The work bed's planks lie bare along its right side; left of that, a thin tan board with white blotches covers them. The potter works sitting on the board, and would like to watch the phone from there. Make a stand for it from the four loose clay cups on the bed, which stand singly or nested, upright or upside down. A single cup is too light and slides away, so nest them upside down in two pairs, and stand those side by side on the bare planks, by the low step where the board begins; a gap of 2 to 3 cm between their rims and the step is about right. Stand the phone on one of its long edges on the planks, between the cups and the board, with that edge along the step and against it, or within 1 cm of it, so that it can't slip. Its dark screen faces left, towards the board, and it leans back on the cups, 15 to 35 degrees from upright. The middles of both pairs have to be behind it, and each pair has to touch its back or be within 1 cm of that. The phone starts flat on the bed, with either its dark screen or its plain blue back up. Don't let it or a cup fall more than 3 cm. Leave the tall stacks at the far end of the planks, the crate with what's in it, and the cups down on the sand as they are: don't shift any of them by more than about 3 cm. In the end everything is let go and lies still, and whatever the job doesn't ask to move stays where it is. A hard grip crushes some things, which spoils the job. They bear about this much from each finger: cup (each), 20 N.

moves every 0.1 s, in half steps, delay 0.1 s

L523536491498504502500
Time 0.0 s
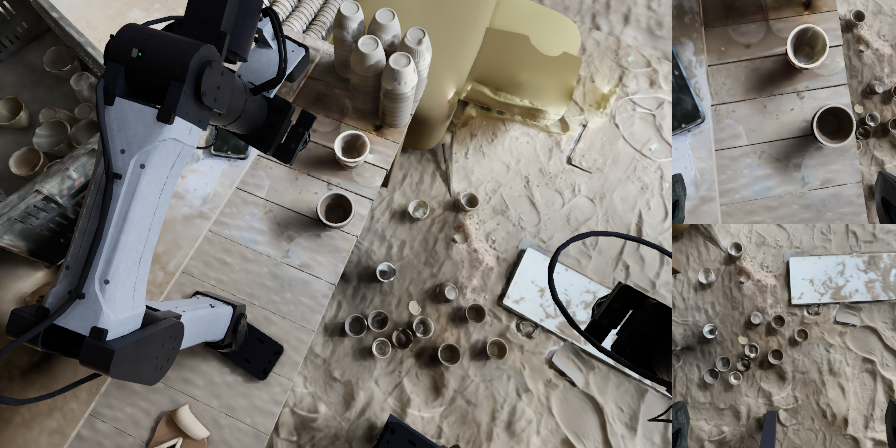C570 R586626266526589538584499445098 L477627335523590537585500447098

L544572484497508503500
L564604476495512503495
L572606481500510502495
L574600490506508499494
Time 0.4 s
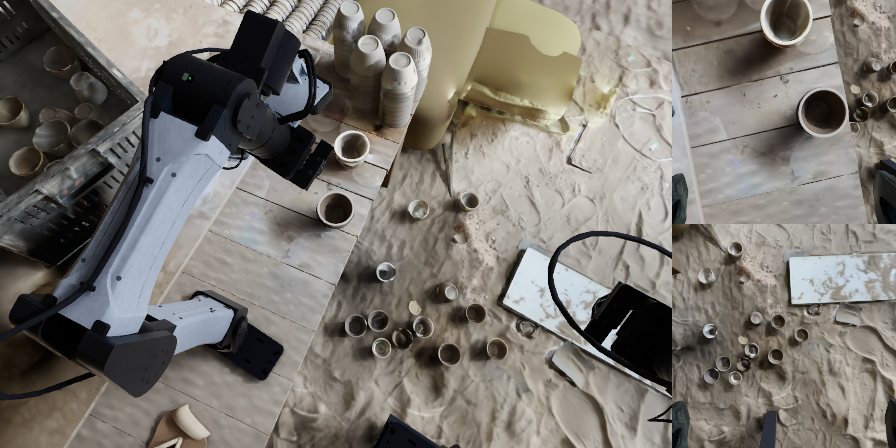C570 R586626266526589538584499445098 L482639331522593529581499442096

L576596494508506498500
L566590502509504496500
L557586506509502496500
L538566514509498494500
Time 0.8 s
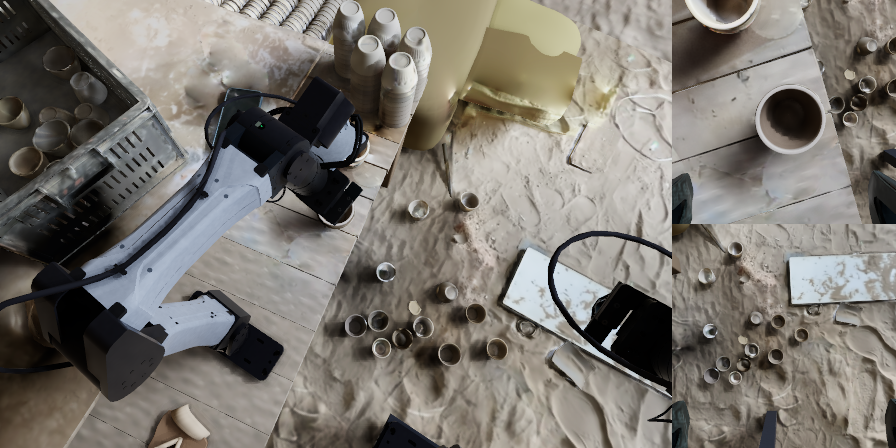C570 R586626266526589538584499445098 L494660325521595524575500434091

L525546519509496494500
L515518521509494494500
L512504516507496494500
L508500510505498497500
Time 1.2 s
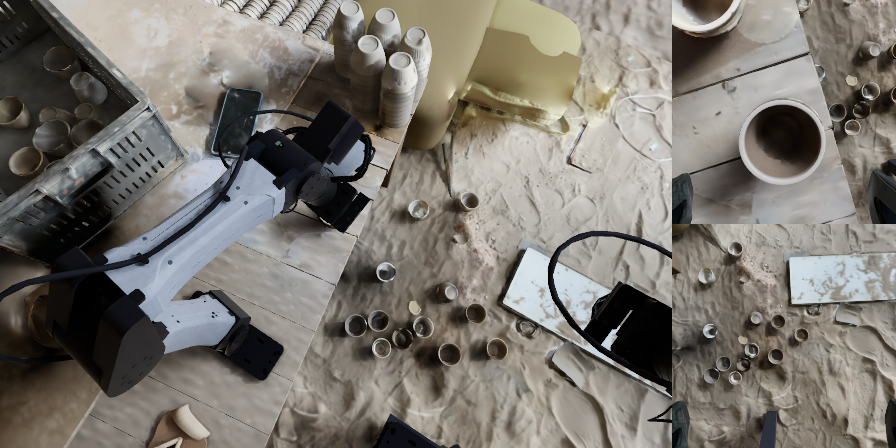C570 R586626266526589538584499445098 L497668325522594526575500434091

L505502505
L503504503
L500504502
L498504500
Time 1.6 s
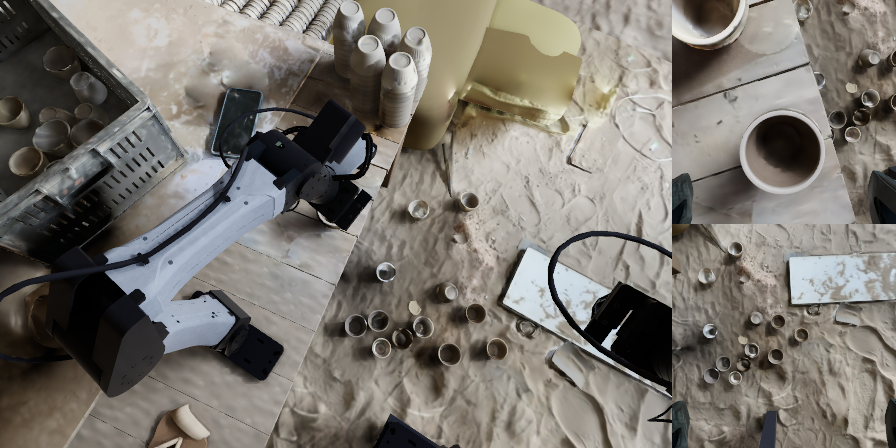C570 R586626266526589538584499445098 L498667327523593528576501435091

hold
hold
hold
hold
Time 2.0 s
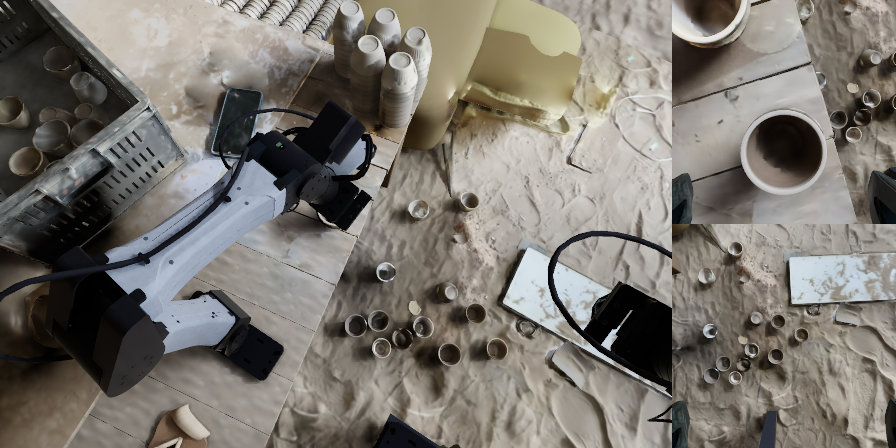C570 R586626266526589538584499445098 L498668327523593528576501435091

L502528500
L504556499
L502574500498500500495
L505572505502500498495
L511552512505500495494
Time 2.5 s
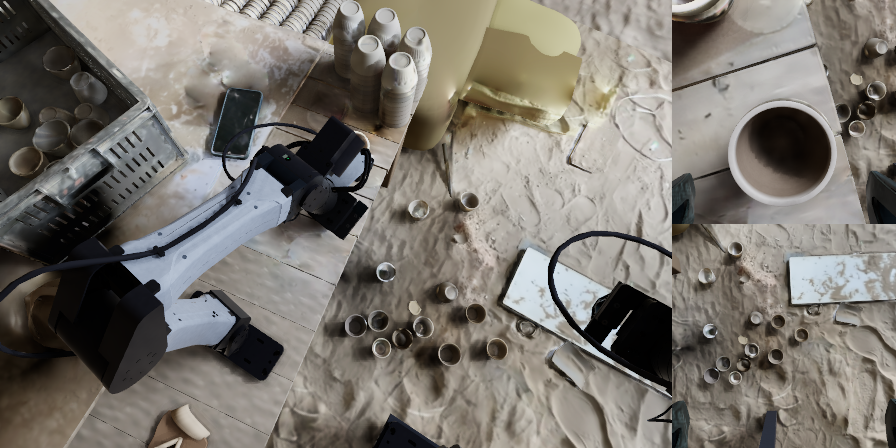C570 R586626266526589538584499445098 L497678325520595525576501435088

L514536516507500492494
L514518516507500492494
L511510514507500494500
L508502509
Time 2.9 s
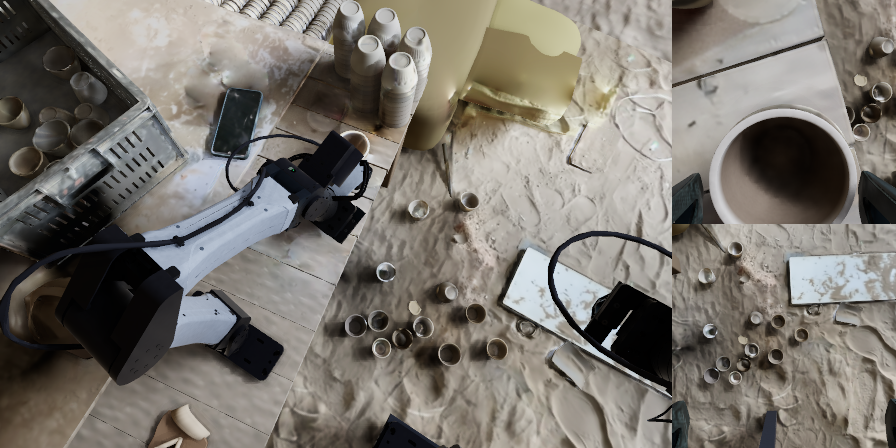C570 R586626266526589538584499445098 L497685326521594526576501435081

L506500507
L503498503
hold
hold
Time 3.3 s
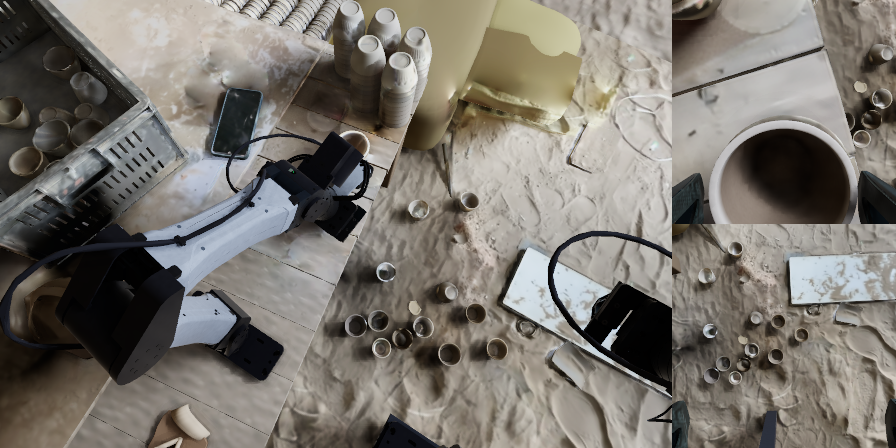C570 R586626266526589538584499445098 L498685327523593528576501435080

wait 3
L500500500500500500495
L500500500500500500495
L500500500500500500494
L500500500500500500494
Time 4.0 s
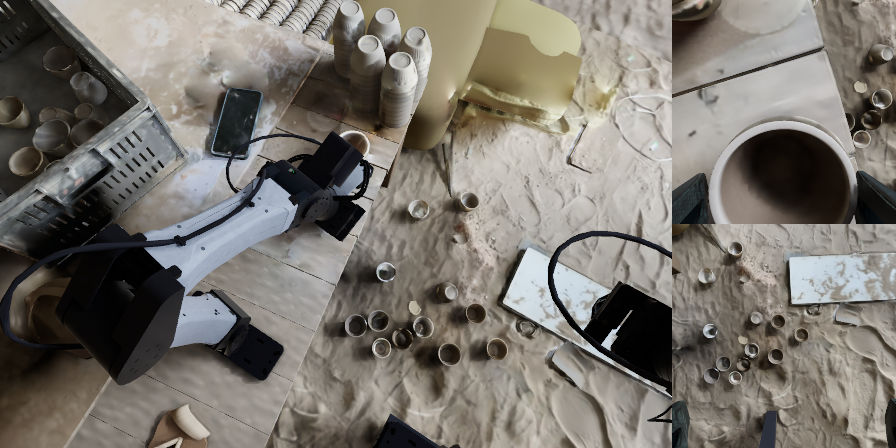C570 R586626266526589538584499445098 L498685327523593528576501435075

L500500500500500500494
L500500500500500500494
L500500500500500500494
hold
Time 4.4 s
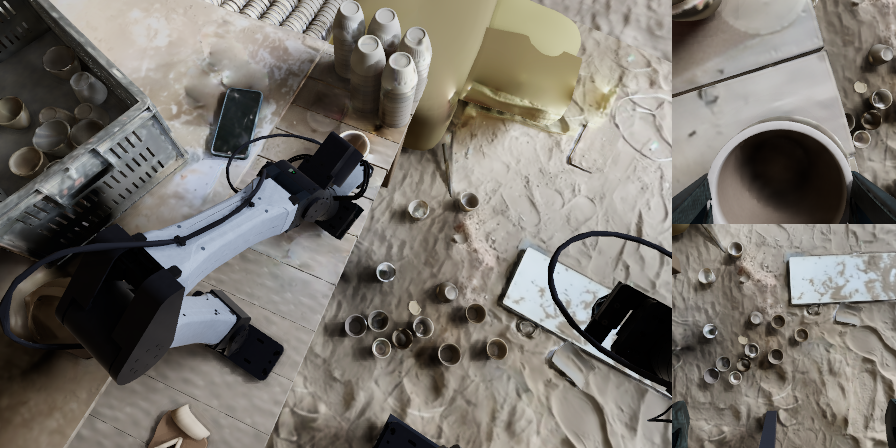C570 R586626266526589538584499445098 L498685327523593528576501435068

hold
hold
L500482500498500500507
L500464500
L500456500
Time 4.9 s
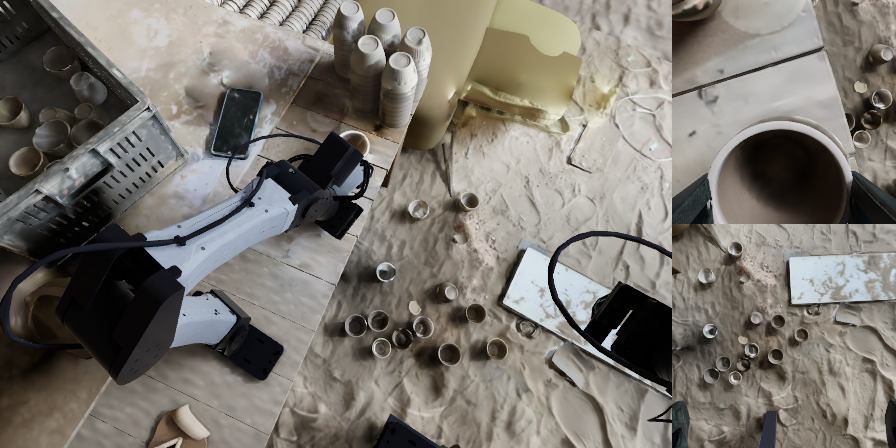C570 R586626266526589538584499445098 L498685327523593528576501435068

L503452503
L502464502
L502472500
L502476502
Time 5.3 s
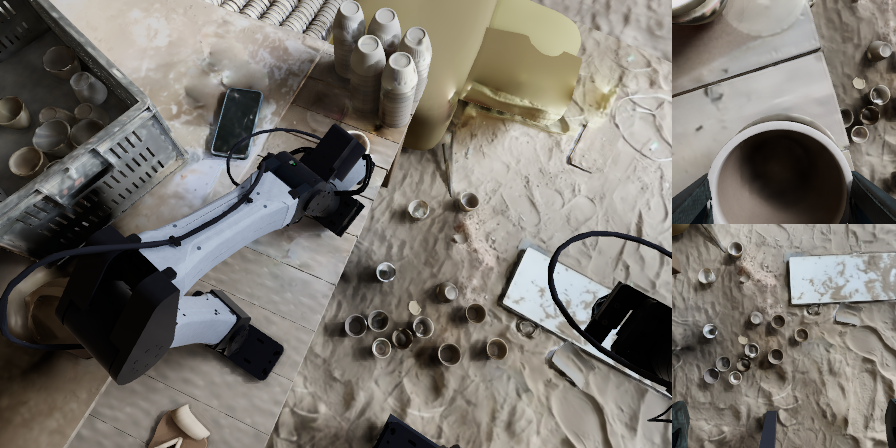C570 R586626266526589538584499445098 L498681327521594527576501435068

L503476503503500495500
L505474505505500495500
L506474507505500495500
L508476507505500495500
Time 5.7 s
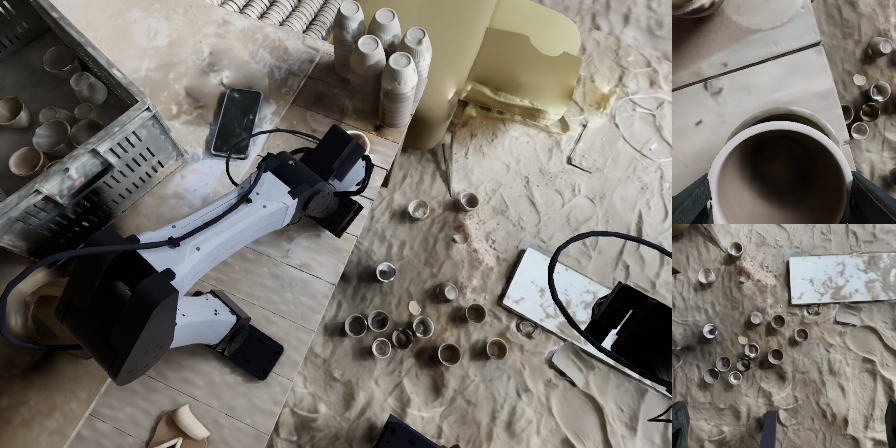C570 R586626266526589538584499445098 L498681326521594526576501435068

L505484505
L502494502
hold
hold
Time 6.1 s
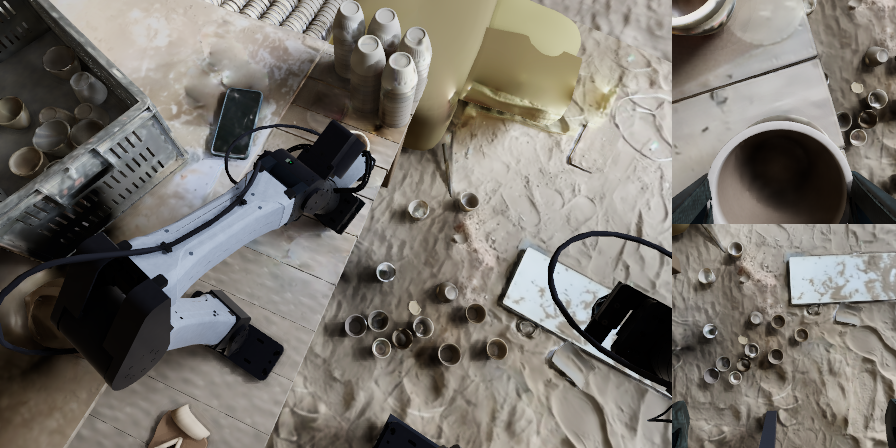C570 R586626266526589538584499445098 L498678327523593528576501435068

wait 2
R472504539512492516500 L500468500
R443510578523486530500 L500434500
R416514616534478546500 L500416502495494495500
R403516637541476557500 L498418500488488490500
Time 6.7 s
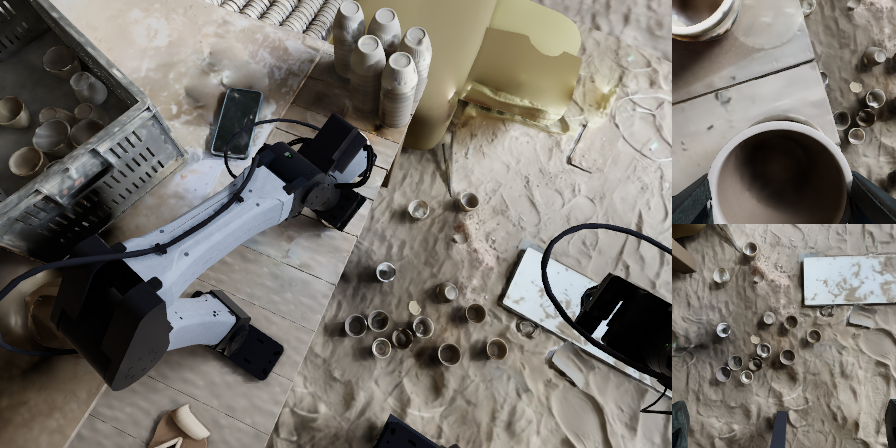C570 R582627271518589542586507449098 L499672328523593529576501435068

R400514646546476562500 L492458493472474484500
R397508651548476563500 L488490490457462479500
R395502651551476565500 L492510491447456471500
R396494653553476564500 L501514496441452466500
